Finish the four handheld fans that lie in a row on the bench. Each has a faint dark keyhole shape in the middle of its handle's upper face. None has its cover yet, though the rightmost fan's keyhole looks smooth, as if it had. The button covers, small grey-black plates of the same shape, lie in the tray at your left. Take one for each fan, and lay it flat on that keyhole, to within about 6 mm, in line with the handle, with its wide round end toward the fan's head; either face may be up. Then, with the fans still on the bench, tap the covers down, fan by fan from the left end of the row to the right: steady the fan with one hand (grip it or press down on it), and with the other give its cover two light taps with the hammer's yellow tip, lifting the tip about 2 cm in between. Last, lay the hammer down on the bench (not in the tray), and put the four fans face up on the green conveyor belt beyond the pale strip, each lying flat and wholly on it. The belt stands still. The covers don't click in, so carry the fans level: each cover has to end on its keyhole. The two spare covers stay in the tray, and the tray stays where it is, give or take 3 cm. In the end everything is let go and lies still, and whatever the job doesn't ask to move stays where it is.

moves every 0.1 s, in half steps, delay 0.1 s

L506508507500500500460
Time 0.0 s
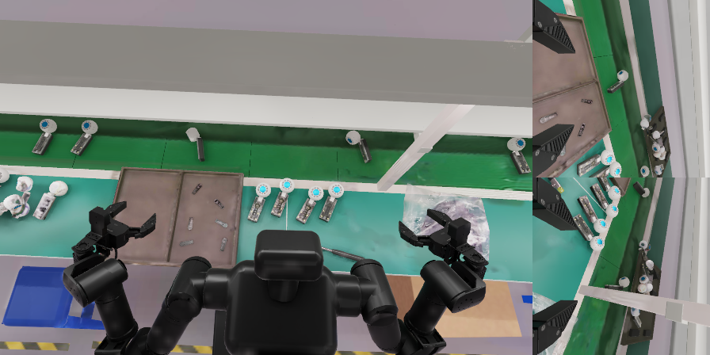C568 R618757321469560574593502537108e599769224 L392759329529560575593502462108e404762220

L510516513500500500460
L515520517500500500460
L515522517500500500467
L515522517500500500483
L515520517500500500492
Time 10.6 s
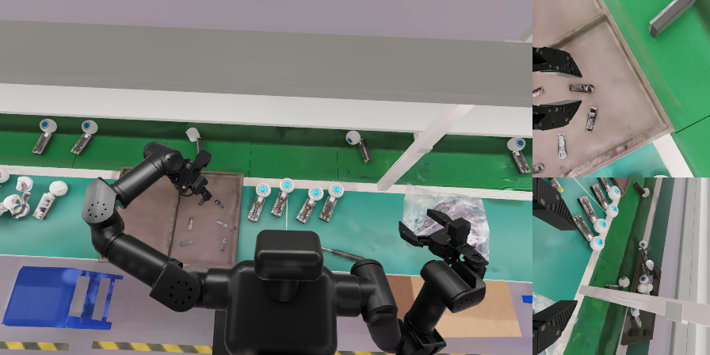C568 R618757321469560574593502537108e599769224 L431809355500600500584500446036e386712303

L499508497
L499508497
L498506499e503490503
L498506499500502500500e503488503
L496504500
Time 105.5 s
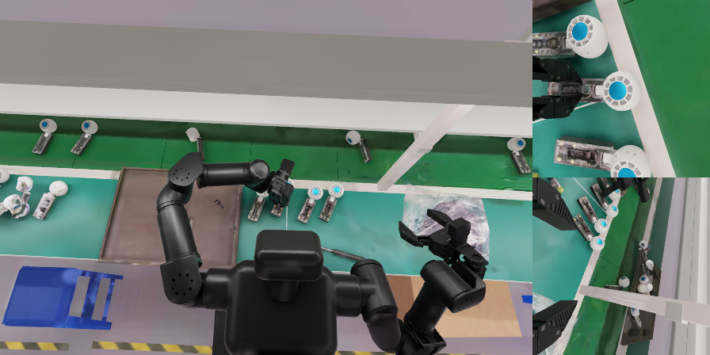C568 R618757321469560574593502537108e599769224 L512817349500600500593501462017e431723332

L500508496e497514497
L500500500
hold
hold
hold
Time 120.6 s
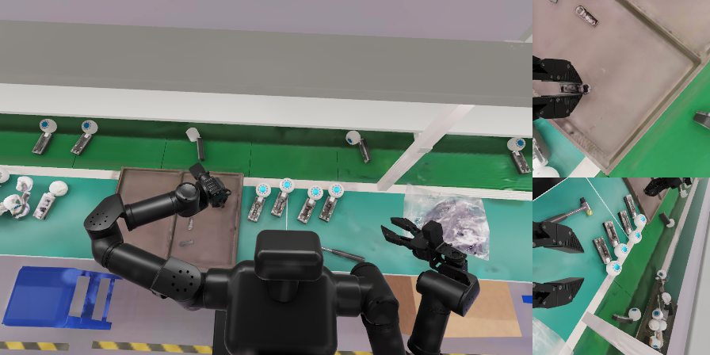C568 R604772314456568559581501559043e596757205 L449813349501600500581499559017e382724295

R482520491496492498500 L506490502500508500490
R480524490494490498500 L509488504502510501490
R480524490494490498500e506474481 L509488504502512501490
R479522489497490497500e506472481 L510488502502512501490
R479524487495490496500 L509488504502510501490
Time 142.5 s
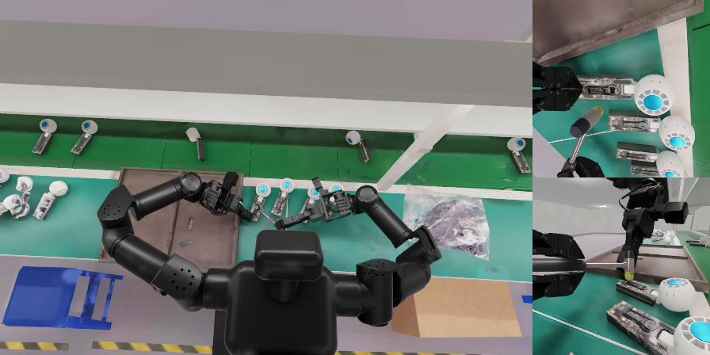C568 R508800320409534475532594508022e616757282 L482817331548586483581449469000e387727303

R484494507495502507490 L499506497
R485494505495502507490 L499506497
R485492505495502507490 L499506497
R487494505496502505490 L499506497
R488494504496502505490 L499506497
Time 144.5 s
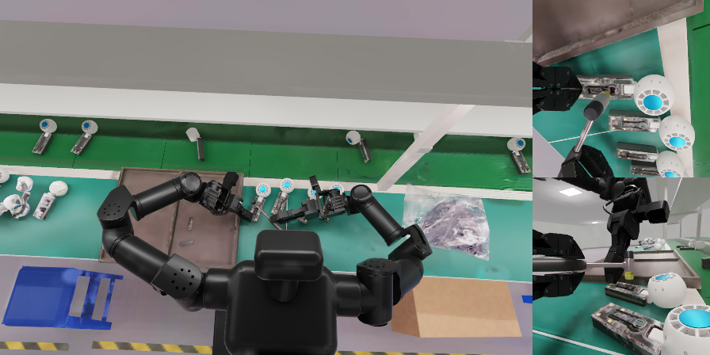C568 R502800325405524478525597498022e611760285 L482817331548586483581449469000e387727303

R493492497 L499506497
R493492497 L499506497
R493492497 L499506497
R496494498 L499506497
R498496499 L499506497
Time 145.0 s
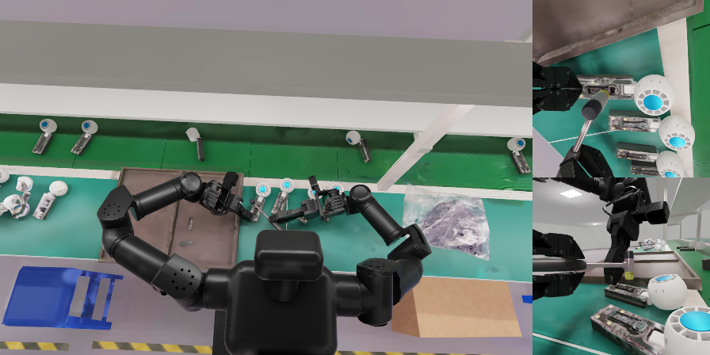C568 R502800325405523478524597498022e611760285 L482817331548586483581449469000e387727303

L499506497
L499506497
L499506497
L499506497
R500502500 L499506497
R503504499 L499506497
R503508499 L499506497
R504508500 L499506497
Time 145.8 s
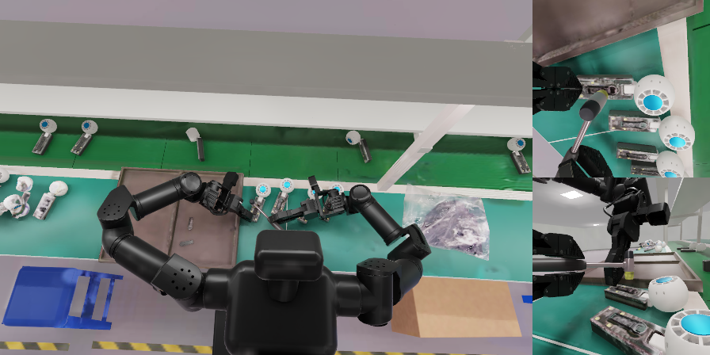C568 R502799325405522478524597498022e611760285 L482817331548586483581449469000e387727303

R504508500499502502490 L499506497
R504506502 L499506497
R502506501 L499506497
R501504503 L499506497
R502506501 L499506497
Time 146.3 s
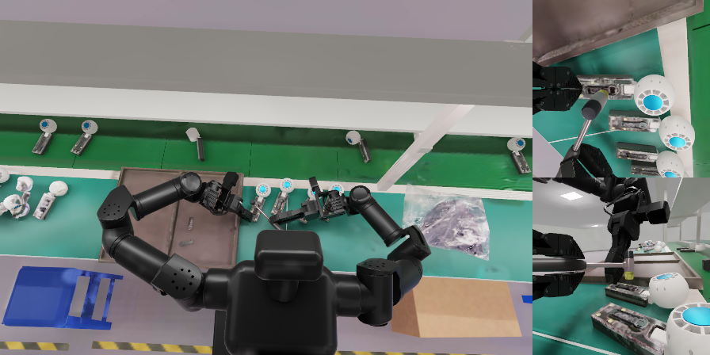C568 R502801325405522478523597498022e611760284 L482817331548586483581449469000e387727303

R504506502 L499506497
R504506502 L499506497
R504506502 L499506497
R504506502 L499506497
R504508502 L499506497
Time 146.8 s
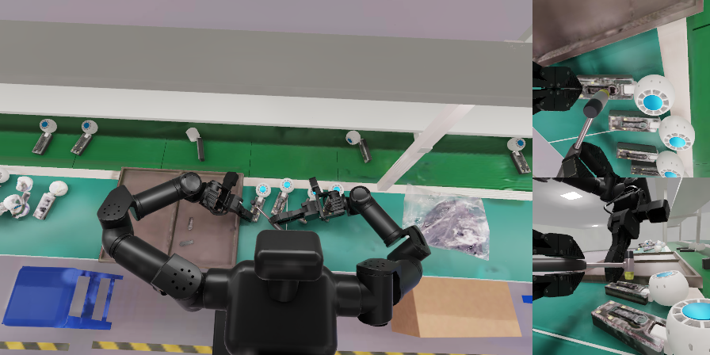C568 R503802325405522478523597498022e611760284 L482817331548586483581449469000e387727303

R502506501 L499506497
R502504501 L499506497
R504504502 L499506497
R504506502 L499506497
R504506502 L499506497
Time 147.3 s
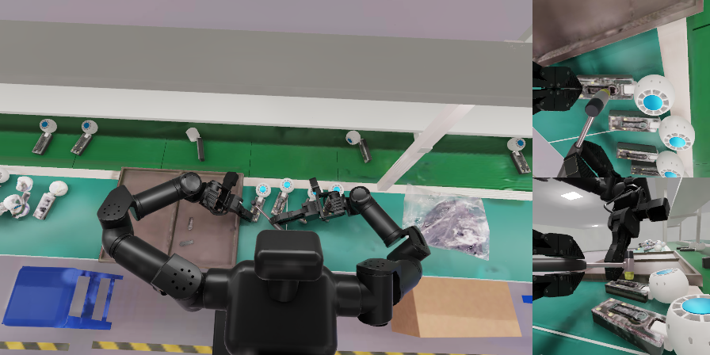C568 R503803325405522478523597498022e610761284 L482817331548586483581449469000e387727303

R504506500 L499506497
R503506499 L499506497
R502506501 L499506497
R504506502e505494504 L499506497
R504506502e505492504 L499506497
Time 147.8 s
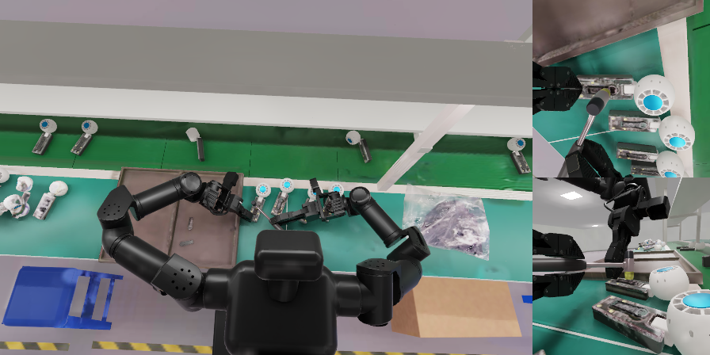C568 R503803324405521478522598497022e610761284 L482817331548586483581449469000e387727303

R506508500 L499506497
R504508502 L499506497
R506508502 L499506497
R506510500 L499506497
R506510500 L499506497
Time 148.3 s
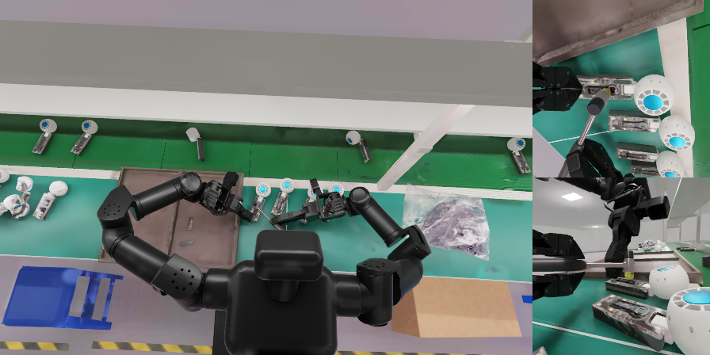C568 R504804324405521478522598498022e611760285 L482817331548586483581449469000e387727303

R506512500 L499506497
R506514500 L499506497
R500500500500500500490 L499506497
L499506497
L499506497
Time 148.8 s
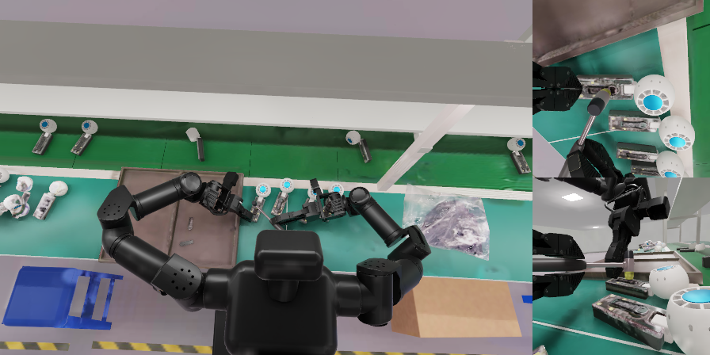C568 R504804324405520478521598498022e611760285 L482817331548586483581449469000e387727303

L499506497
R492480503 L499506497
R483460504 L499506497
R487468505 L499506497
R498492504 L499506497
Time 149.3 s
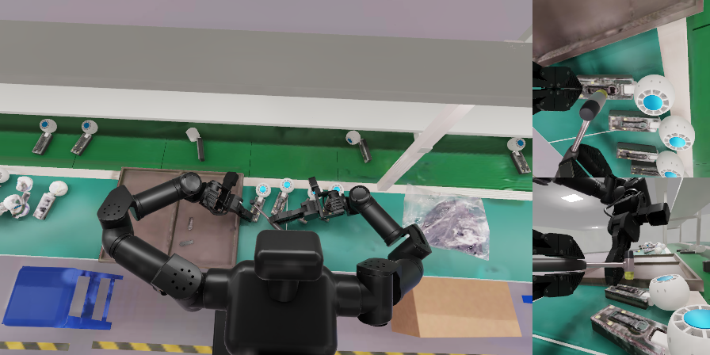C568 R501799325405520478521598497022e611760285 L482817331548586483581449469000e387727303

R504504502 L499506497
R502504501 L499506497
L499506497
L499506497
L499506497
L499506497
L499506497
L499506497
R502502501 L499506497
R502504501 L499506497
R503504499 L499506497
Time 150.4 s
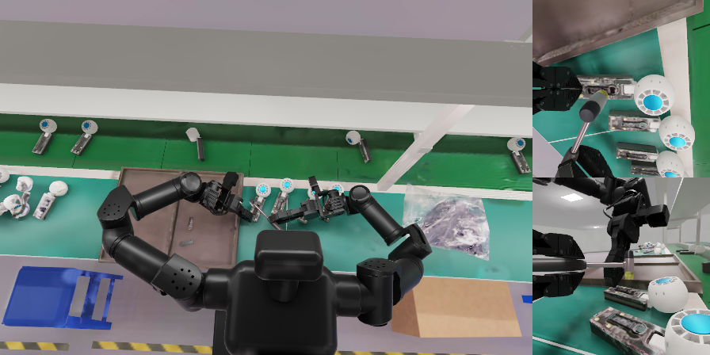C568 R501799325405521478522598498022e611759285 L482817331548586483581449469000e387727303

R503504499 L499506497
R503504499 L499506497
R503504499 L499506497
L499506497
L499506497
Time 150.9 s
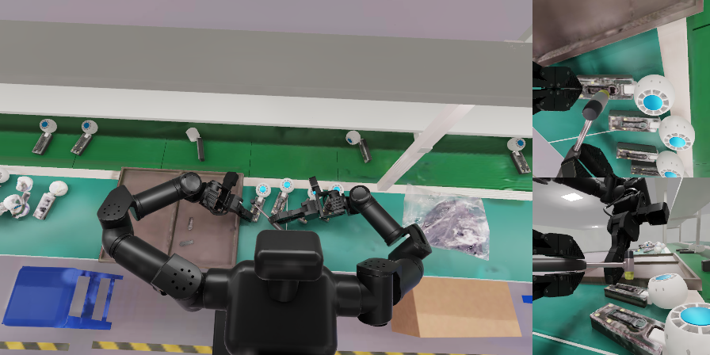C568 R502801325405521478522598498022e611759285 L482817331548586483581449469000e387727303

R500502500 L499506497
R503504499 L499506497
L499506497
R502502501 L499506497
R502504501501500498490 L499506497
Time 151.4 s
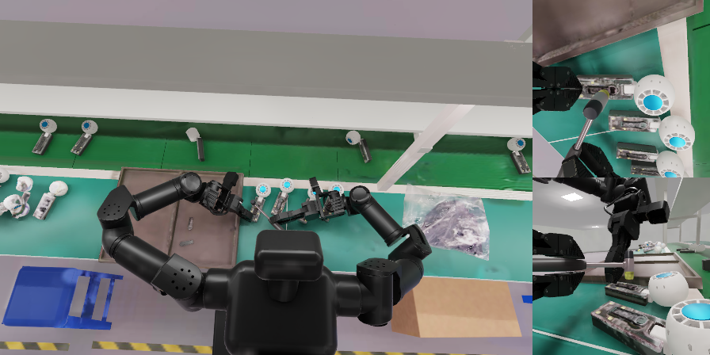C568 R503801325405521478522598498022e611760285 L482817331548586483581449469000e387727303

R502504501 L499506497
R502502501 L499506497
L499506497
R502502501 L499506497
R503504499 L499506497
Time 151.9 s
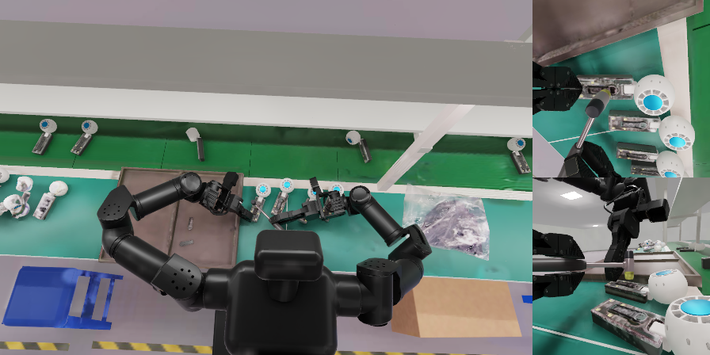C568 R503802325405522478523597498022e611760285 L482817331548586483581449469000e387727303

R503504499 L499506497
R502504501 L499506497
R502504501 L499506497
L499506497
R500502500 L499506497
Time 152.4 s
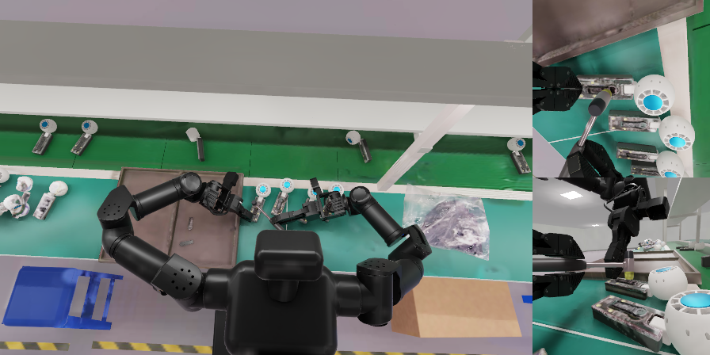C568 R504803325405522478523597498022e611760285 L482817331548586483581449469000e387727303

R500502500 L499506497
R500504500 L499506497
R501504498 L499506497
R503504499 L499506497
R503506499 L499506497
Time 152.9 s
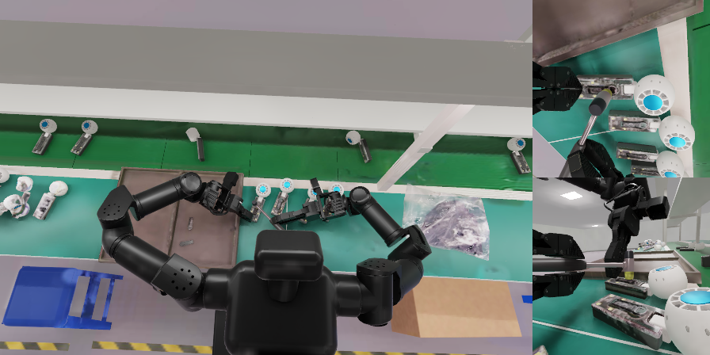C568 R504804325405521478522597498022e611760285 L482817331548586483581449469000e387727303

R503508499 L499506497
R503508499 L499506497
R500500500 L499506497
L499506497
L499506497
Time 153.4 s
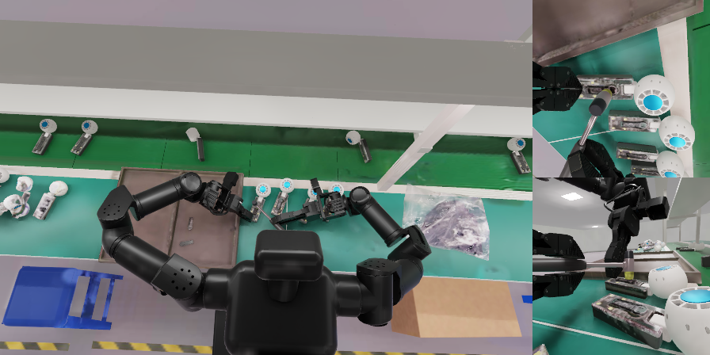C568 R504804325405521478522598498022e611760285 L482817331548586483581449469000e387727303

L499506497
R491480501 L499506497
R483460504 L499506497
R486466503 L499506497
R495490502 L499506497
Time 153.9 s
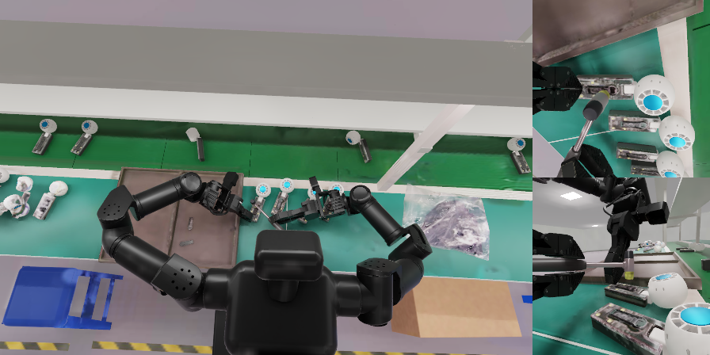C568 R502800325405522478523597498022e611759285 L482817331548586483581449469000e387727303

L499506497
L499506497
L499506497
L499506497
L499506497
L499506497
R512498503 L499500497
R524498505 L499496497
R532502507 L499492497
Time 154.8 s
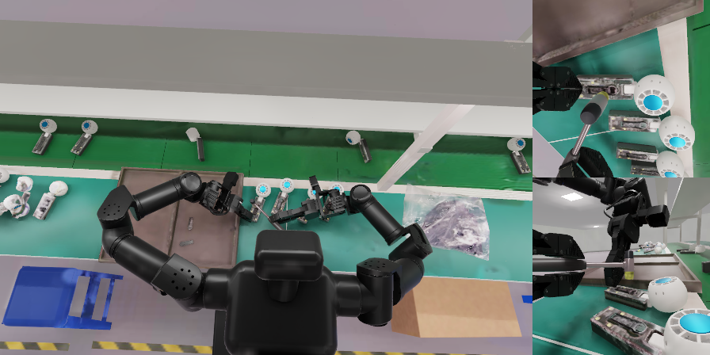C568 R503799325405521478522597498022e612759285 L482817331547586483581450469000e387727303

R531500509 L501490498
R521500507 L500492500
R523500507 L506488502501500503500
R527500507 L511482505502500505500
R533500509 L517478505504502506500
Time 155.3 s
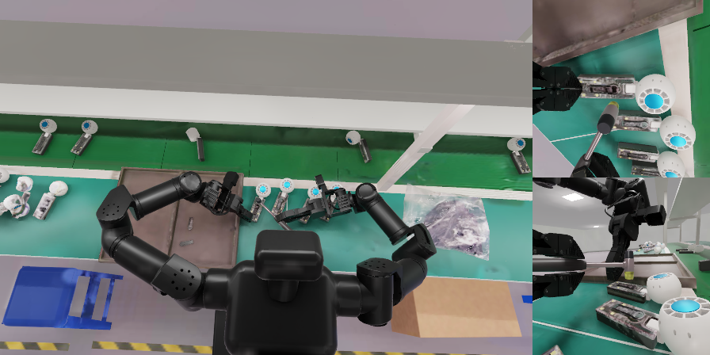C568 R510799327405521478522597498022e614757285 L482814331545588483582452470000e387726303

R531498509 L518480503504502506500
R523500507 L514486503
R521500507 L518494503501502503500
R526498506e515480506 L526498506
R531500509e517476507 L532498507503502503500
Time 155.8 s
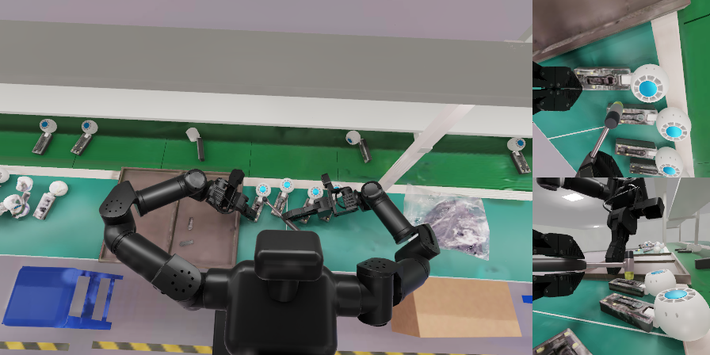C568 R516799328405521478522598498022e616754285 L487812332541590484583455468000e390725307

R532504507 L529500508504500506500
R523502503 L524498504
R524500505 L524498504501502503500
R527500507 L527500507502502505500
R531500509 L532500507502502505500
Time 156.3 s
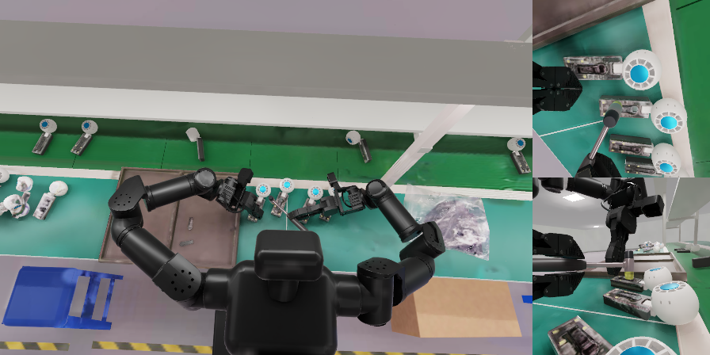C568 R521799329405521478522597498022e618751286 L492812333538591485585460466000e394726311

R529498508e512478507 L530500506502500505500e525514519
R523498507e512476507 L523500507e519514512
R514502503 L524498504501500503500
R504502500 L524498505
L526498504501502503500
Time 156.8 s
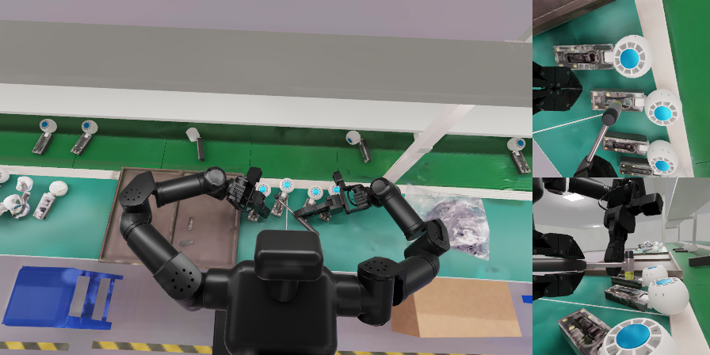C568 R526799330405521478522597498022e620748287 L498813335534593486587464466000e400728315

L521498507503502503500
L519498506
Re504488506 L516498504501500503500
Re506486507 L515500506
L512498503
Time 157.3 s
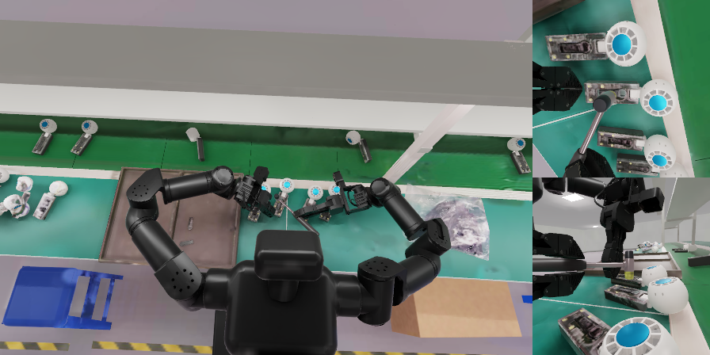C568 R526799330405521478522597498022e620747287 L503813336531594487587467464000e404728319

L507502503501500503500
L507504503
L510504502
L508506501
L508506501501500503500
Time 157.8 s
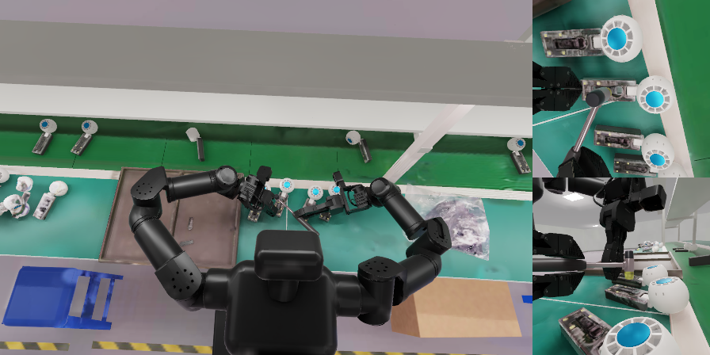C568 R526799330405522478523597498022e621746287 L505814336530595488588468464000e406729320

L506506500
Re504488506 L507504499
Re503488508 L504504500
L504504500
L502506501
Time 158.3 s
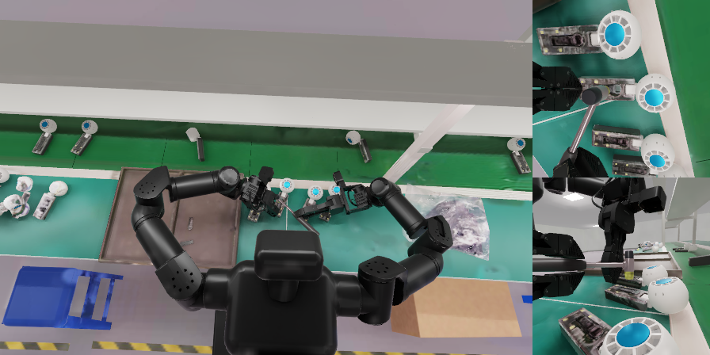C568 R527799330405522478523597498022e621745288 L506815336529595488588469464000e408729321

L503506499
L503506499
L503504499
L503504499
L503504497
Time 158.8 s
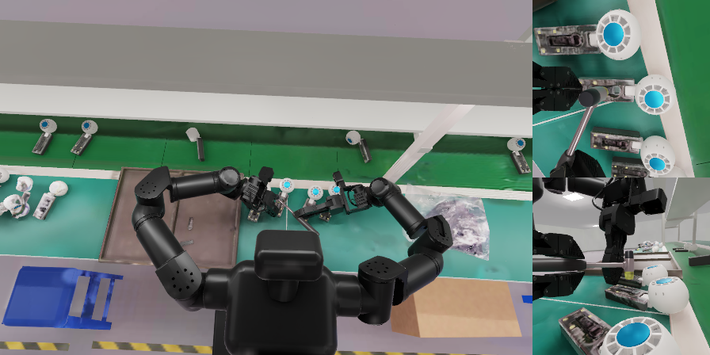C568 R526799330405522478523597498022e621745288 L506816337528595489588469464000e408730321

L503506499
L503506499
L503506499
L502504496
Re502490505 L502504496
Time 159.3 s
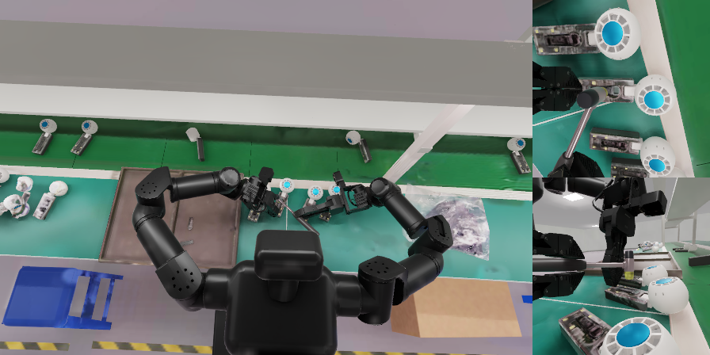C568 R527799330405522478523597498022e621744288 L506817337529595489588469464000e408730321

Re502490505 L502504496
L502504496
L502504496
L502504496
L502504496
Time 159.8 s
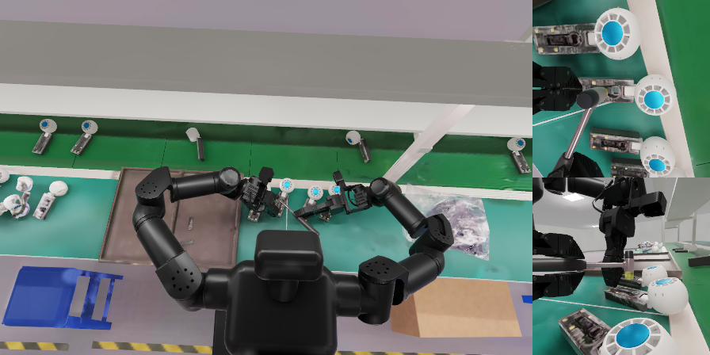C568 R527799330405521478522597498022e622743289 L506817337529595489588469464000e408730321

L502504496
L502504496
L502504496
L502504496
R502502501 L502504496
R502504501 L502504496
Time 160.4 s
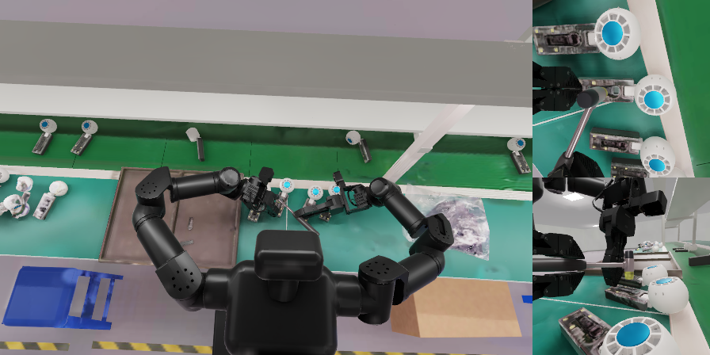C568 R527799330405521478522597498022e622743289 L506817337529595489588469464000e408730321

R502506501 L502504496
R502506501 L502504496
R501506498 L502504496
R501506498 L502504496
R501508498 L502504496
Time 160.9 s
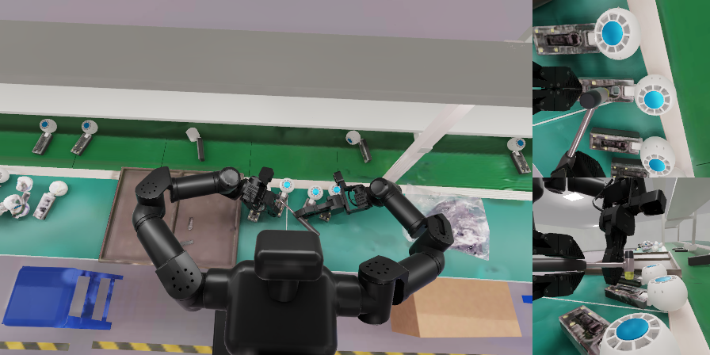C568 R527800330405522478522597498022e622743289 L506817337529595489588469464000e408730321

R501506498 L502504496
R501506498 L502504496
R501506498 L502504496
R501508498 L502504496
R501508498 L502504496
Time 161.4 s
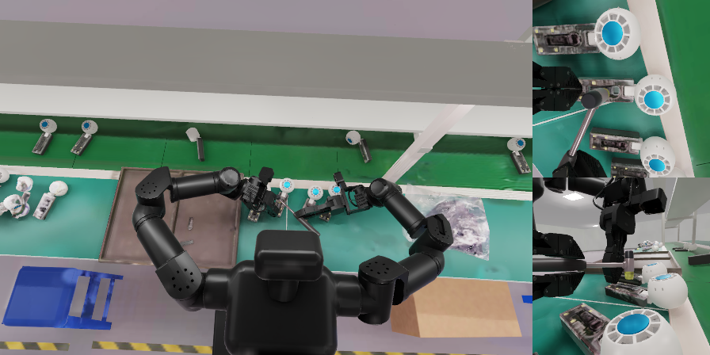C568 R528801330405522478522597498022e622744289 L506817337529595489588469464000e408730321

R501508498 L502504496
R501508498 L502504496
R501506498 L502504496
R501506498 L502504496
R501506498 L502504496
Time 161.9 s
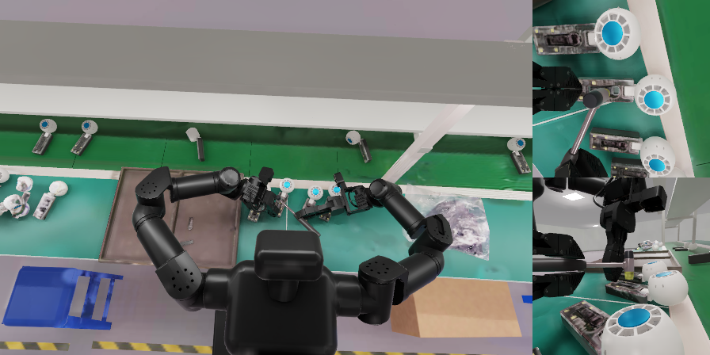C568 R528802330405522478522597498022e621744289 L506817337529595489588469464000e408730321

R501506498 L502504496
R501508498 L502504496
R501508498 L502504496
R501508498 L502504496
R501506498 L502504496
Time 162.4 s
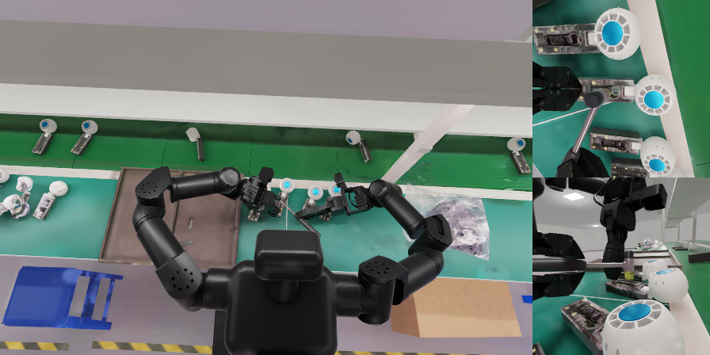C568 R528803330405522478522597498022e621744289 L506817337529595489588469464000e408730321

R501506498 L502504496
R501506498 L502504496
R503508499 L502504496
R501508498 L502504496
R501508498 L502504496
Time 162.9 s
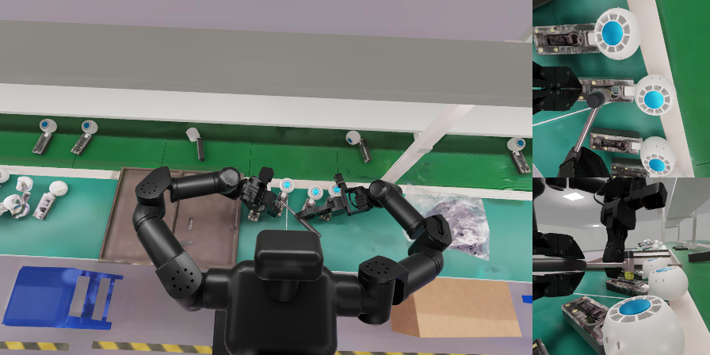C568 R529804330405521478522597498022e621744289 L506817337529595489588469464000e408730321

R501508498 L502504496
R501510498 L502504496
R503510499 L502504496
R500500500 L502504496
R500500500500500500490 L502504496
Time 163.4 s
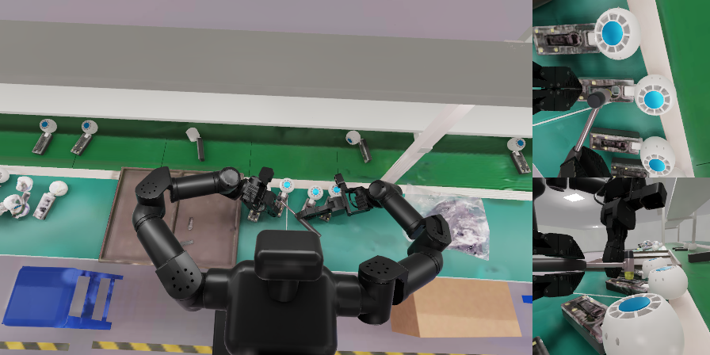C568 R529804330405521478522598498022e621745289 L506817337529595489588469464000e408730321

L502504496
L502504496
R490482502 L502504496
R481460503 L502504496
R488466504 L502504496
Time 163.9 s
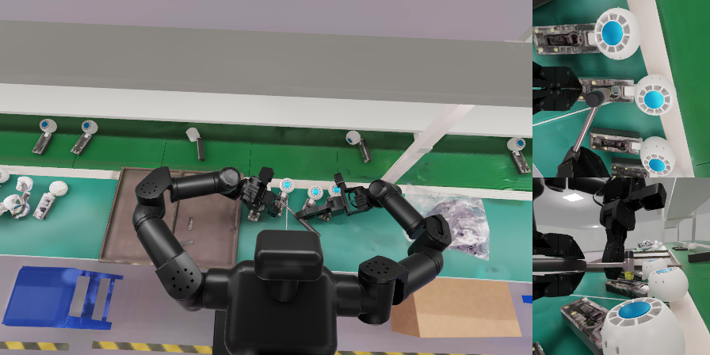C568 R528802330405521478522598498022e621744289 L506817337529595489588469464000e408730321

R498488504 L502504496
L502504496
L502504496
L502504496
L502504496
L502504496
L502504496
R501502498 L502504496
R503504499 L502504496
R503506499 L502504496
R501506498 L502504496
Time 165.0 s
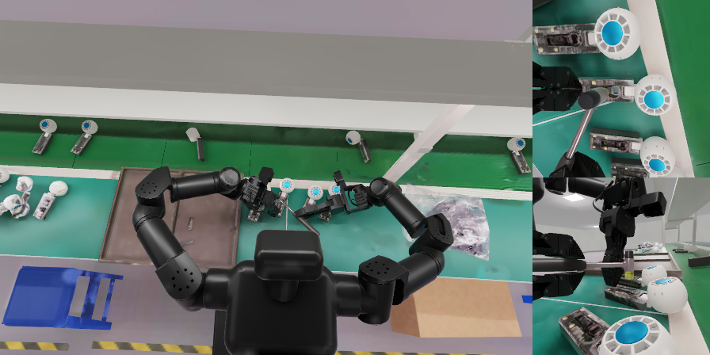C568 R527800330405521478522598498022e622744289 L506817337529595489588469464000e408730321

R499504497 L502504496
R499504497 L502504496
R501506498 L502504496
R499504497 L502504496
R499504497 L502504496
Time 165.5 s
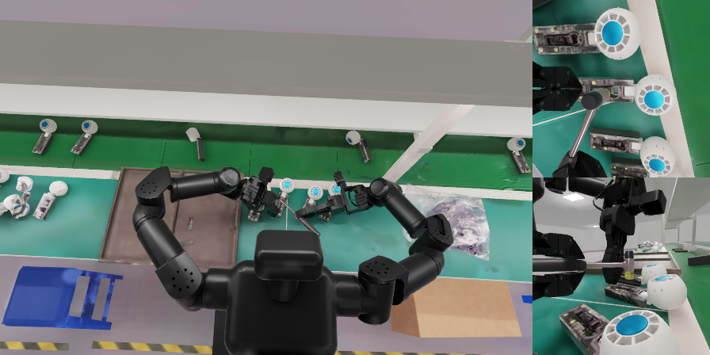C568 R528800330405521478522598499022e622744289 L506817337529595489588469464000e408730321

R499504497 L502504496
R499506497498500499490 L502504496
R499506497 L502504496
R500506496 L502504496
R500506496 L502504496
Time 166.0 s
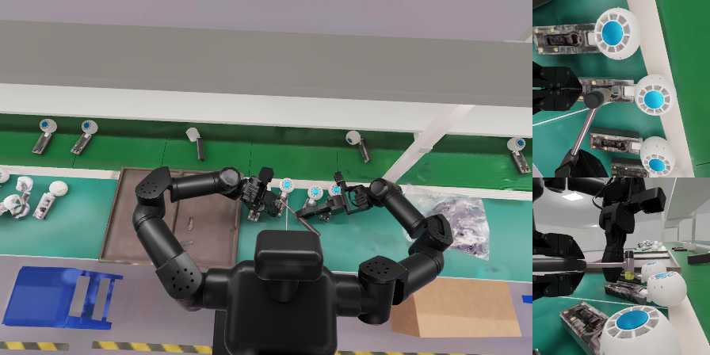C568 R528801330405522478523597498022e621744289 L506817337529595489588469464000e408730321

R500506496 L502504496
R499504497 L502504496
R499504497 L502504496
R499506497 L502504496
R499506497 L502504496
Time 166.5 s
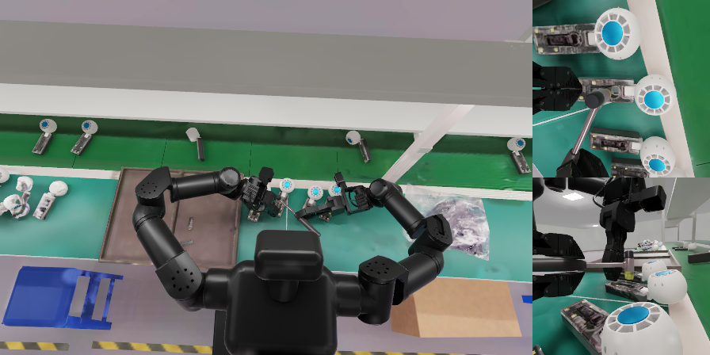C568 R528802330405522478523597498022e621744289 L506817337529595489588469464000e408730321

R500506496 L502504496
R500506496498500499490 L502504496
R500506496 L502504496
R501506498 L502504496
R501506498 L502504496
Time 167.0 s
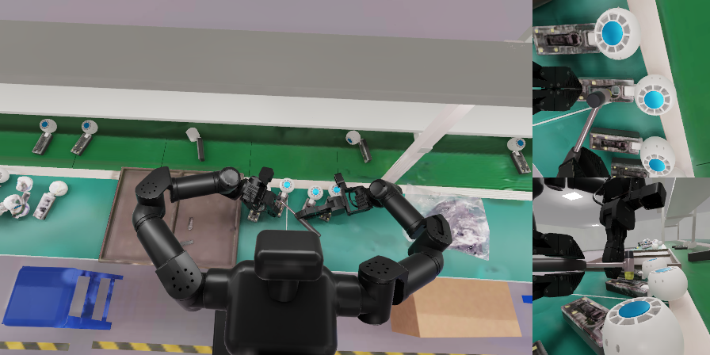C568 R529804330405522478523597498022e621744289 L506817337529595489588469464000e408730321

R500506496 L502504496
R500506496 L502504496
R502508496 L502504496
R502508496 L502504496
R502510496 L502504496
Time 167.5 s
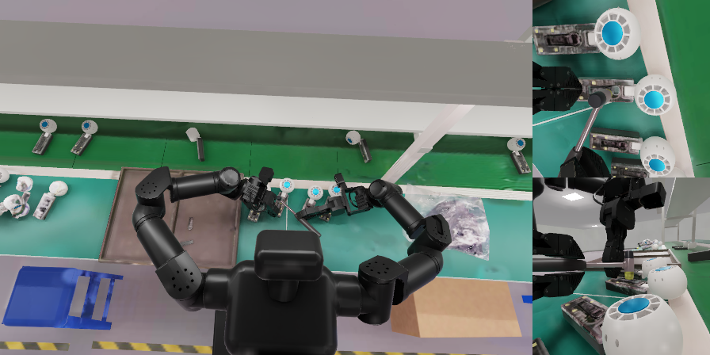C568 R529804330405521478522597498022e621745289 L506817337529595489588469464000e408730321

R500500500 L502504496
L502504496
L502504496
L502504496
R491482501 L502504496
